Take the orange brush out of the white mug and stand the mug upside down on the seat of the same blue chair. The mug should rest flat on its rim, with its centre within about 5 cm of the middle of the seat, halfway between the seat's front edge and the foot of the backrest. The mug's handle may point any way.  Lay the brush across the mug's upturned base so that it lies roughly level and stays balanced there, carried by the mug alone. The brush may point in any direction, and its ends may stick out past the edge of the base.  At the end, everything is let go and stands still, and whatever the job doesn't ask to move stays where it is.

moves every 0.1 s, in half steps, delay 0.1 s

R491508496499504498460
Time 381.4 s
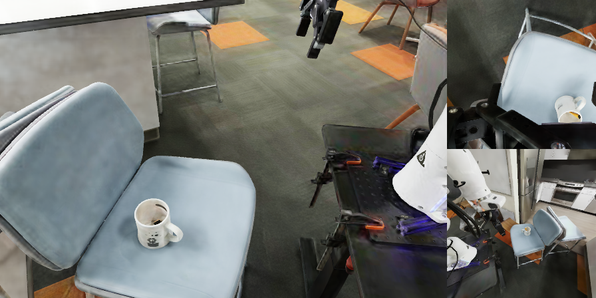C543 R547573407488599508508509401088e669489368

R482516492499508498460
R459532482500516496460
R436544475499524494460
R430546471499524494460
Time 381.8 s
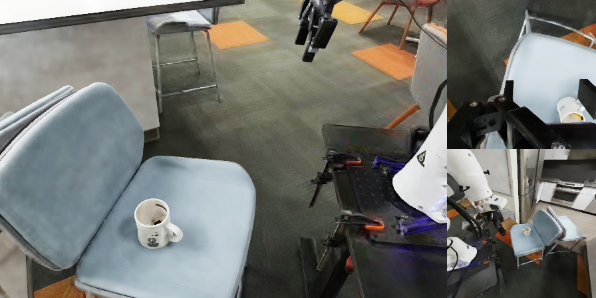C543 R546576406489599509504509401062e666488368

R420552470498528492469
R414554472496530493478
R410558469496532493488
R429542477497524495500
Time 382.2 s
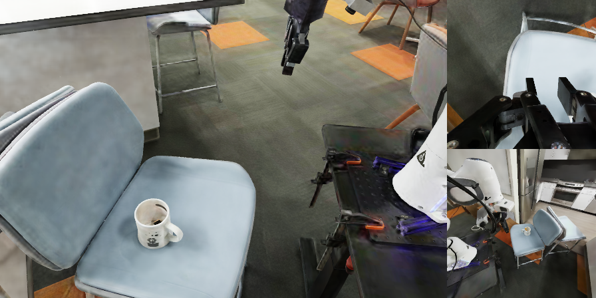C543 R536584401495599509490509401025e651482370

R426544476497524495500
R422546474495526496500
R415550469494530494500
R431540473495524496500
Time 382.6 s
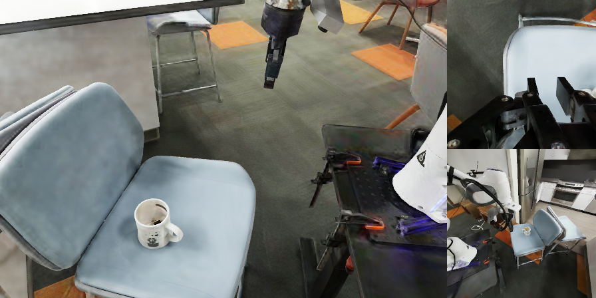C543 R527591398499600508478508403026e636480371

R427544474495524496500
R423548471495528496500
R416552468494532497500
R431542473495524496500
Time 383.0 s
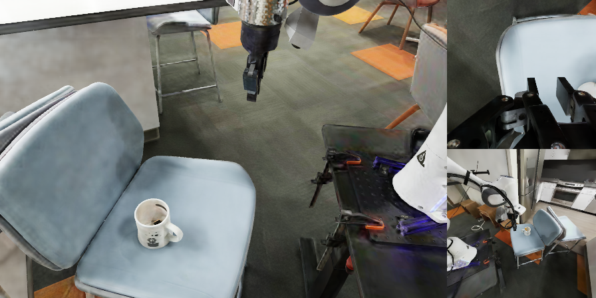C543 R519598394503600507467507406026e623480373

R428546473494524497500
R425550470494526497500
R415554466494530497500
R431542473495524496500
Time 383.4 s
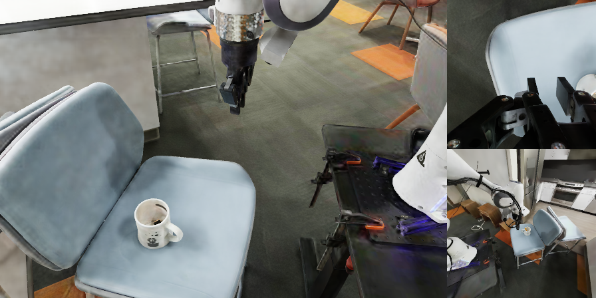C543 R510604391506600504456506410026e610482374

R427546471494526497500
R425550470494528497500
R418554467493530495500
R433542472494524497500
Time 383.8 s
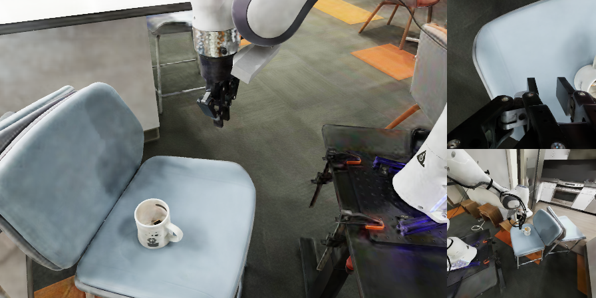C543 R503610388508600501447506415026e600485375

R430546471494524497500
R428548468494528497500
R421552465493532495500
R436542470494524497500
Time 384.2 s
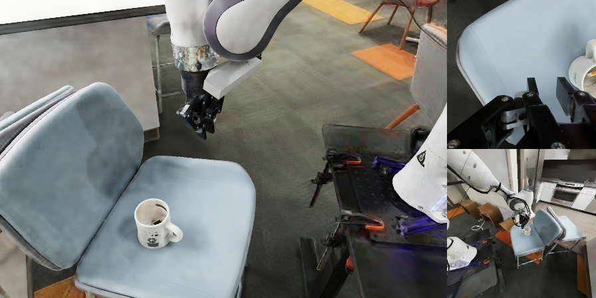C543 R494617384510599498437504422026e589490376

R433546469493524495500
R431548469493528495500
R424552466491532493500
R440542473493524495500
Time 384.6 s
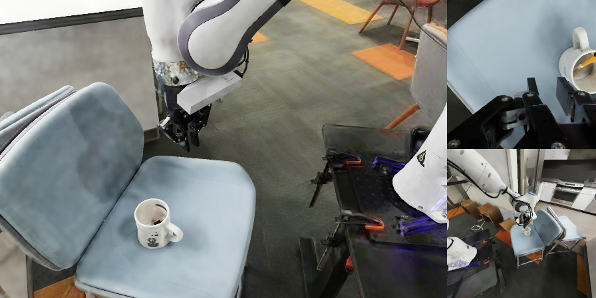C543 R485624381510599494428503430026e580496376

R441548470491526493500
R441552470489530493500
R437556467489534493500
R437564467489536493500
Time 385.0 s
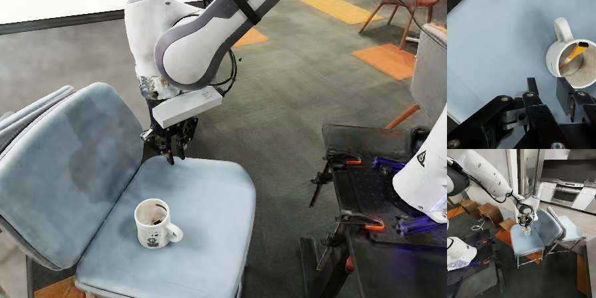C543 R476632377510599489420501440026e572504376

R442566469489536493500
R449560472489532493500
R459546478490526494500
R467536483493522495500
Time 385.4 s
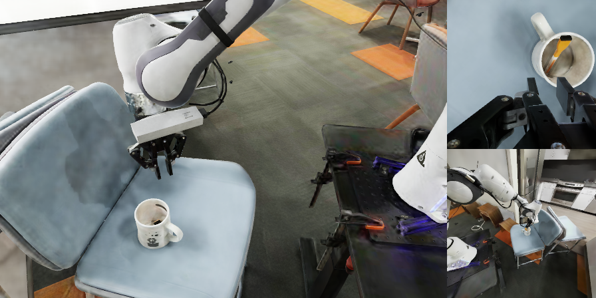C543 R469641374510598483411501454026e564513377

R472528484494520497500
R478522485494520497500
R480520486494518497500
R483518487495516499500
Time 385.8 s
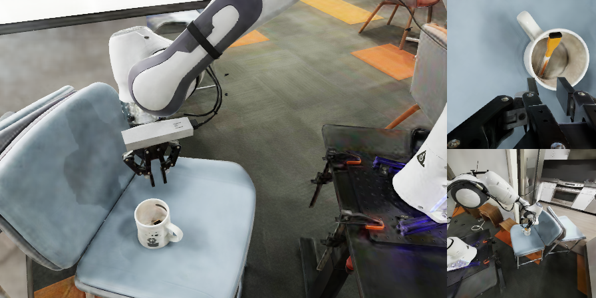C543 R466646373510597480408501462026e561518377

R485516490495512499500
R485514490496512500500
R485514490494512501500
R485514490494512501500
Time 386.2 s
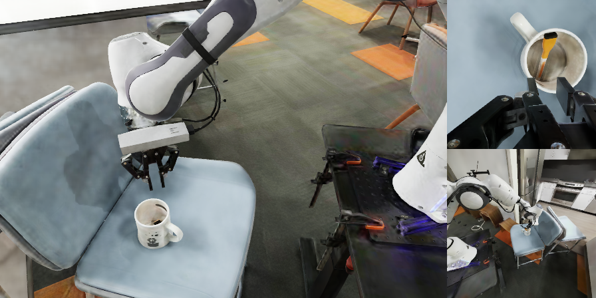C543 R465649372509597478406501466026e559521377

R487510494496510500500
R488506495497508502500
R489502497497506502500
R491500496497506502500
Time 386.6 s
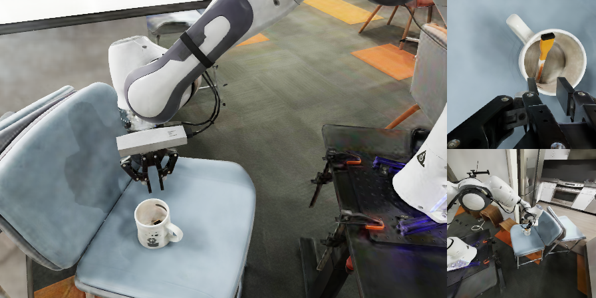C543 R464651371509597477405501468026e558522377

R491498496497506502500
R491498496498506501500
R492500498
R494500497
R494500497
R494500497
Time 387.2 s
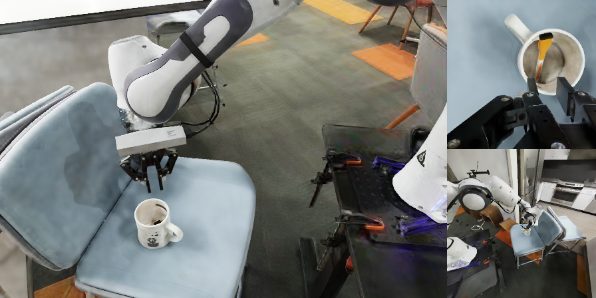C543 R464650371509597476405501469026e558522377

R494500497
R494500497
R494500497
R494500497
R495500496
R496500498
hold
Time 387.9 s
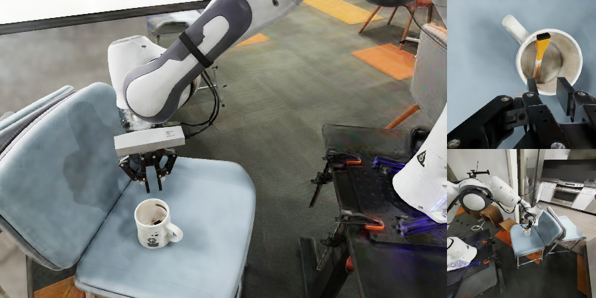C543 R463650371508597476404501471026e558522377

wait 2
R499512491498496501500
R500524484498494501500
R499548470498490501500
R499568463498488501500
R498578462499486503500
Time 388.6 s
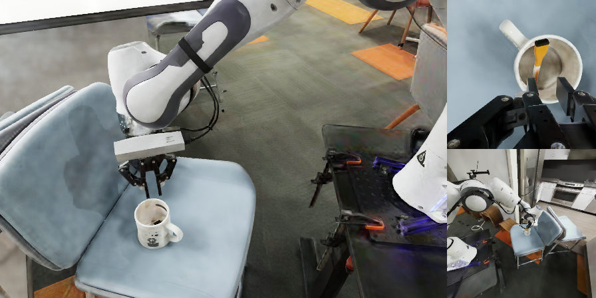C543 R463655367509596475405501470026e557525377

R499578470501486502500
R499568478501488502500
R499554487503490501500
R498542492504492502500
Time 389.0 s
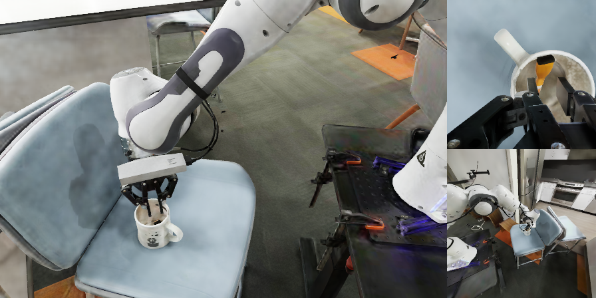C543 R464666363510596474406500467026e554531376

R497532495504492502500
R500524496504494502500
R499516498501494502500
R501514497501494502500
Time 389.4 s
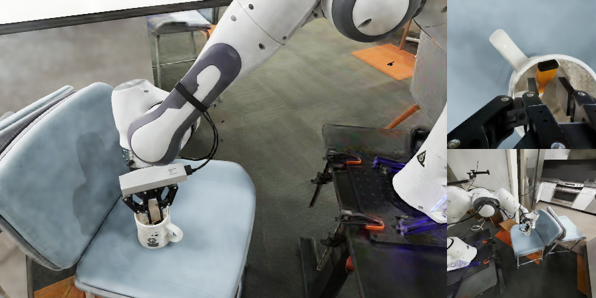C543 R464670362509596475406500467026e553535375

R501514497501494502500
R501518497501494502500
R501520495501494502500
R501516497501494502500
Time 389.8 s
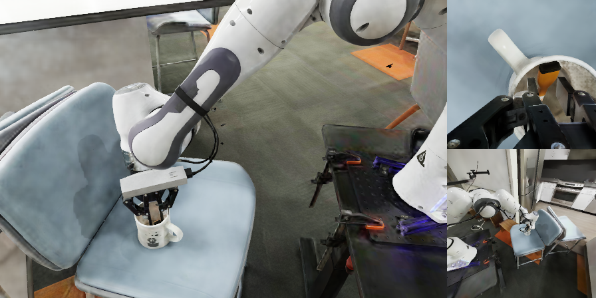C543 R464672361509596475406500467026e552536375

R501510497501492502500
R499504498503492501500
R499500498503492501500
R502500499503494501500
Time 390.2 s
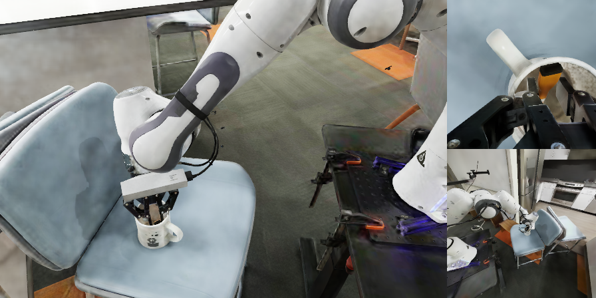C543 R464673361509596474406500467026e552537375

R503500501503494501500
R504502502503494501500
R504502502503494501500
R504502502503494501474
R504502502503494501474
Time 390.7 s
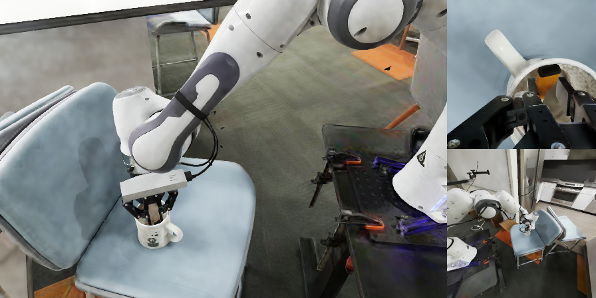C543 R464673361509596474406500467025e552537375

R504502502503494501477
R504500502503494501484
R504500502503496501484
R504500502502496499484
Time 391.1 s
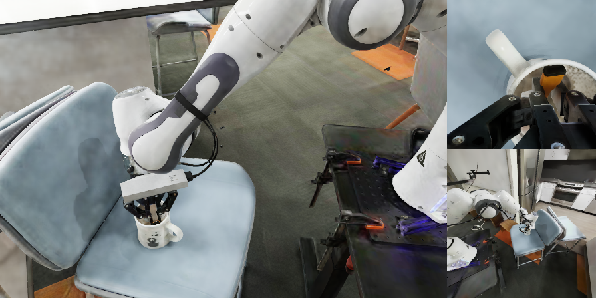C543 R464673361509596475406500465016e552537375

hold
hold
hold
hold
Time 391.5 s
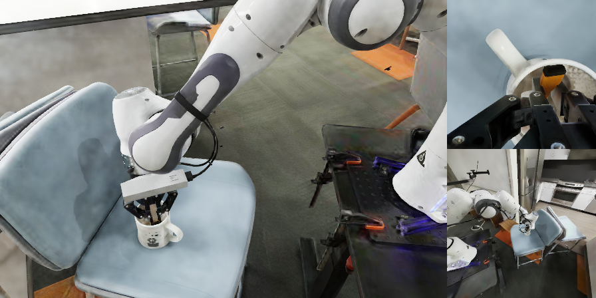C543 R464674361509596475406500465015e552537375

R504488500503500501490
R503476498
R506440490508502502490
R507404484514504504490
